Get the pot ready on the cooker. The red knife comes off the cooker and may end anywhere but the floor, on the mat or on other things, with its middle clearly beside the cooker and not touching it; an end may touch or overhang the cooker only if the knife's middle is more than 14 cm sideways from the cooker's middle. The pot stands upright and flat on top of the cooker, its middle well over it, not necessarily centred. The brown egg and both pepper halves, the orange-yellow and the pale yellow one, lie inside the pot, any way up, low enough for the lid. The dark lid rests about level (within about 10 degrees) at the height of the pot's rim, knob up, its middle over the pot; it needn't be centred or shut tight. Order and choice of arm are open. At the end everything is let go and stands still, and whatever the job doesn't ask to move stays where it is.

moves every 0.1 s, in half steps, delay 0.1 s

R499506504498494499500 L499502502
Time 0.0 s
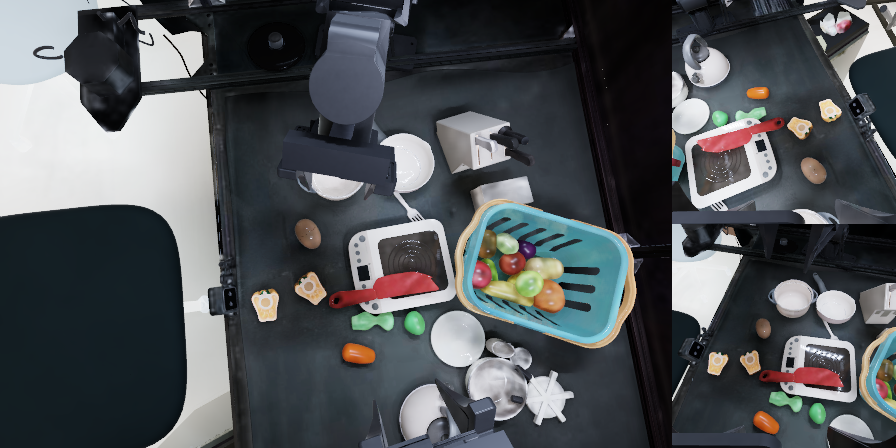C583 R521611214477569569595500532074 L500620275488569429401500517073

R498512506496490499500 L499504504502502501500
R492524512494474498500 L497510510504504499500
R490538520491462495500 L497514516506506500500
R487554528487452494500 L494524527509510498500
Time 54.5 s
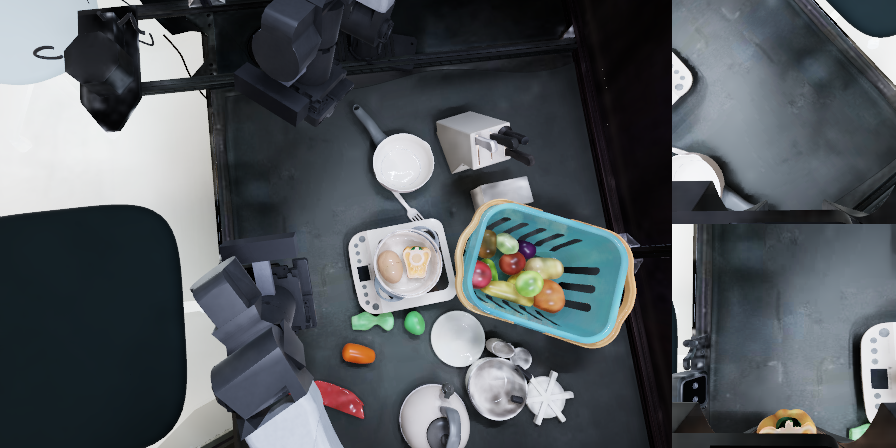C583 R481650236499594535599496513046 L491643315481592465416504554050

R559446533511496503500 L490510574501506496500
R572454537510494501500 L483512589501512496500
R558462530510496501500 L493508571501506496500
R565472534510496501500 L496508568501502496500
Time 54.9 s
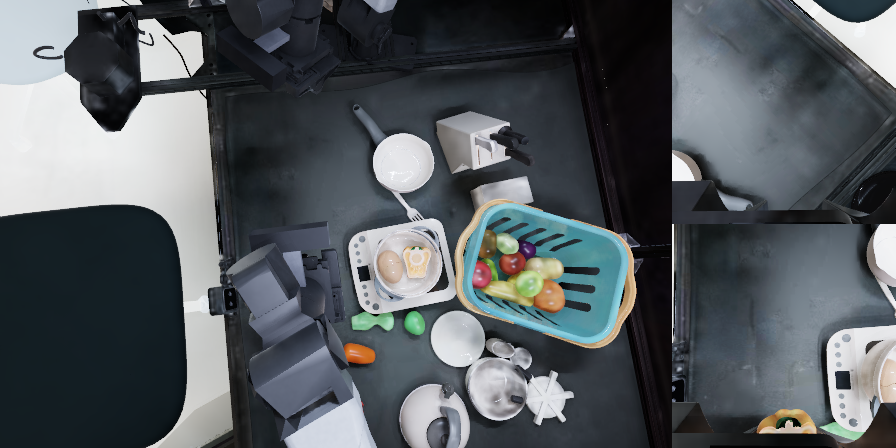C583 R493644240500593536599495512046 L486644328479592467423505564050

R565478534508496500500 L496512570499502496500
R571478540510494501500 L489516584499508496500
R552472541514496502500 L500512563
R558472543516496503500 L501510559499498498500
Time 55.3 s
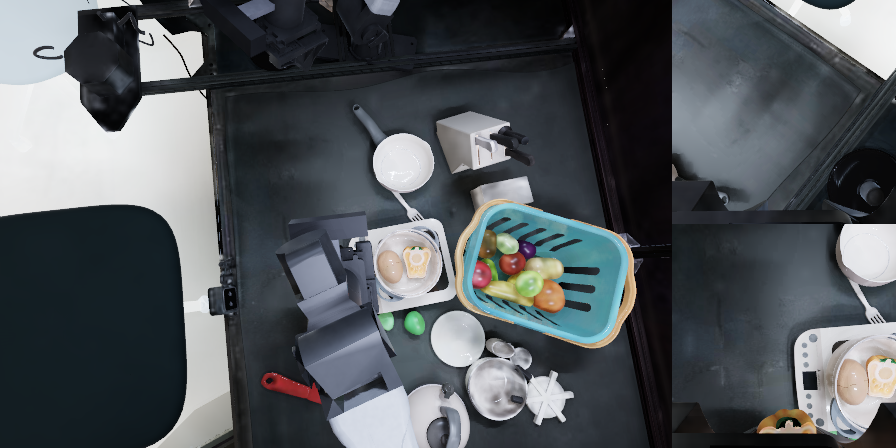C583 R504645242503594533599493511046 L481647339478592469430507571050

R559470547518494503500 L498512560498498499500
R568468550518494503500 L489516578497508497500
R554468550518496503500 L498514556
R554470548518496501500 L499514546499496498500
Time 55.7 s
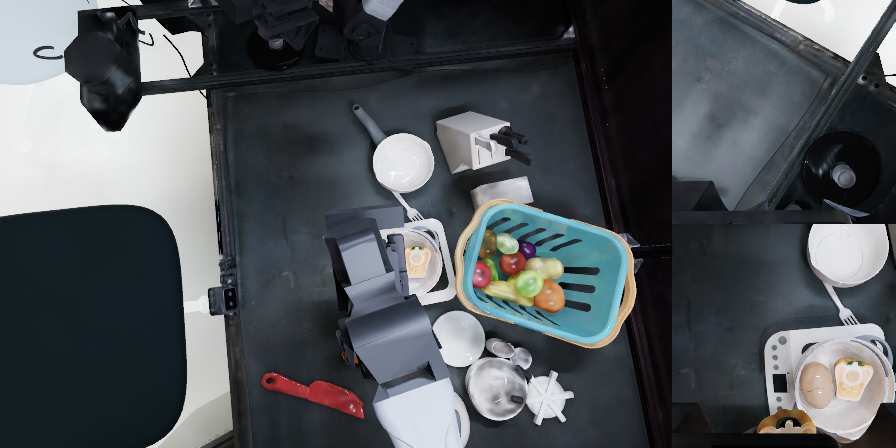C583 R513645244503595532599493511046 L479648348475592469435508576050

R547472546518494501500 L500512540499494498500
R545472545518494501500 L497510545499500498500
R541470544518494501500 L497510543499500498500
R539470543516496501500 L499506531498498499500
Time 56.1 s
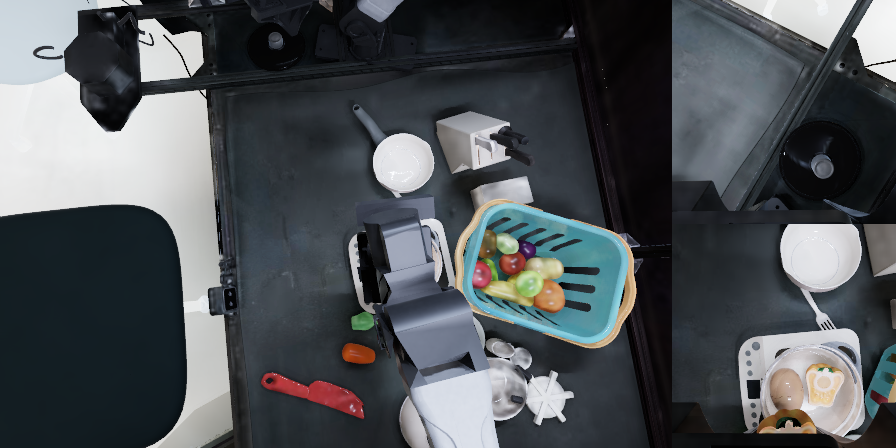C583 R523645247504594533599492511046 L476651357476592469439510579050

R528470540516496501500 L499500523
R519470539518496501500 L499498516499498502500
R515470540518496501500 L500498515
R515470540518496501500 L497496516500500500500
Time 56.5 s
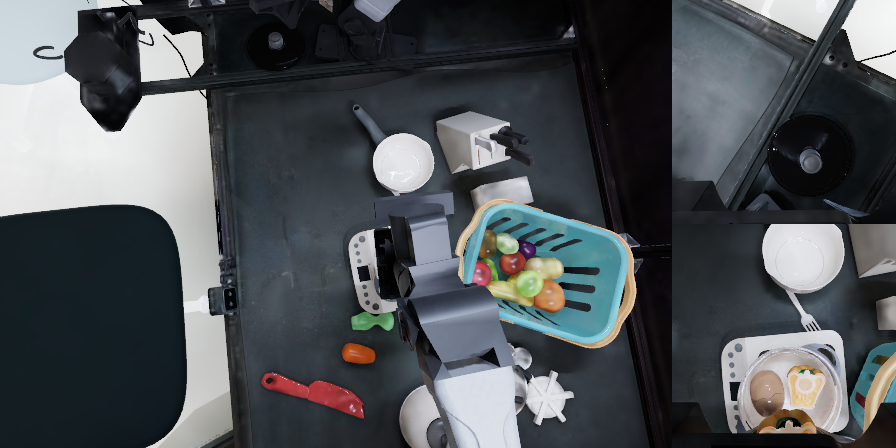C583 R528645248505594533599491511046 L475652361477592469440512579050

R519470541518496501500 L497496518
R521470542518498501500 L495494517499502502500
R518470543518498501500 L493492517
R511470541518498503500 L493488510
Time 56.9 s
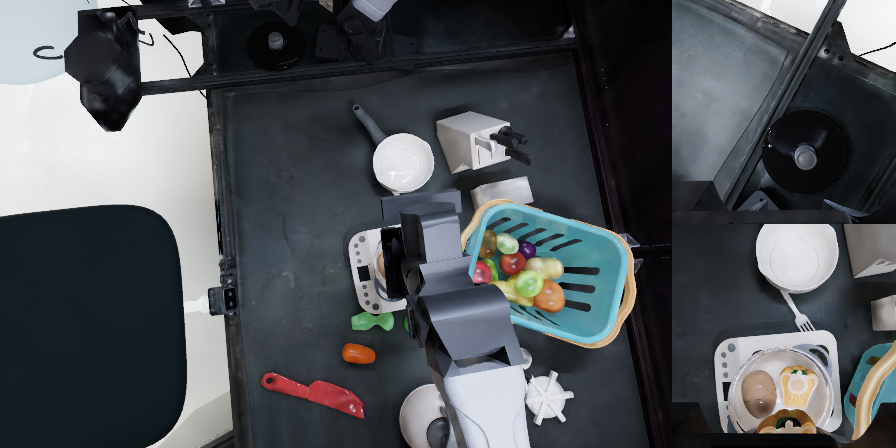C583 R531645248505595532599491511046 L475654364478592468441514580050

R504470541518496503500 L492488506
R500470540518496503500 L493486504503500505500
R500472540518498501500 L493486504
R501474538518498501500 L493486504
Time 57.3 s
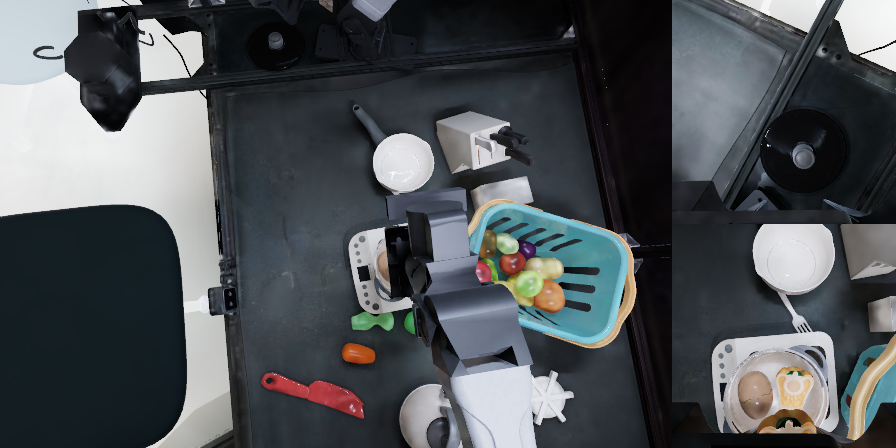C583 R532645249504594533599492512046 L475654364478592467441514580050

R501474538518498501500 L493486504
R502476534516498501500 L493486504
R502480528512500502500 L494490505
R502490515506500500500 L499494502
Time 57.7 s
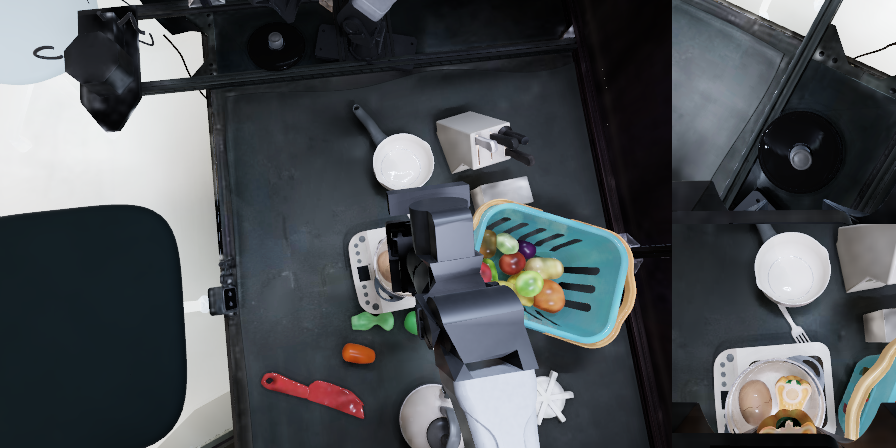C583 R532642252503592538599491512046 L474653365477592468441513580050

R501502504 L504498501
R499510498 L504498501
R499512496 L504498501
R499512496 L504498501
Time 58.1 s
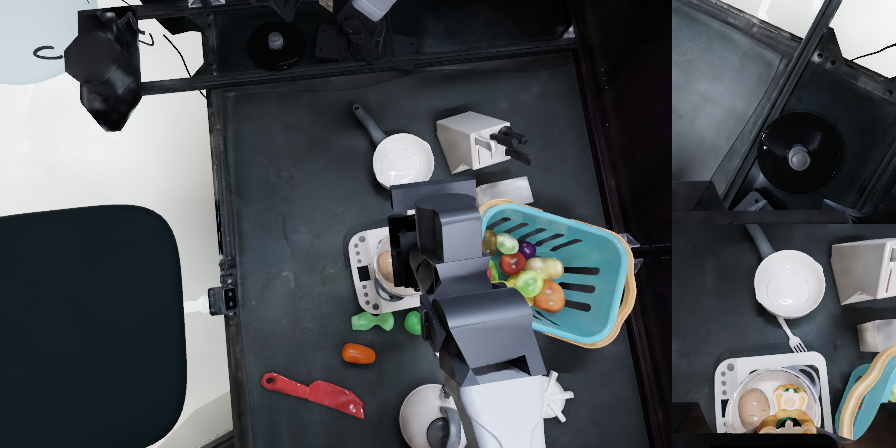C583 R532640254503591541599491512046 L474652365476592468441512580050

R499510496
R499510496
R499510496
R499510496
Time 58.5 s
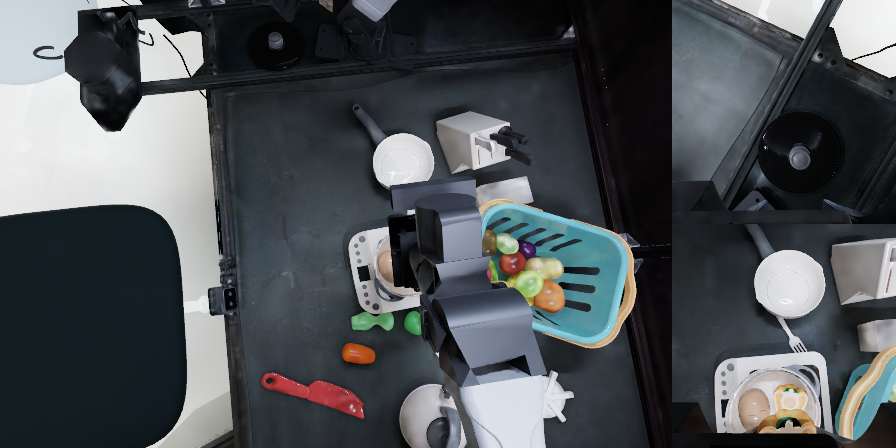C583 R532640254503591541599491512046 L474652365476592468441512580050

R499510496
R499510496
R499510496
R499508496
R499504496
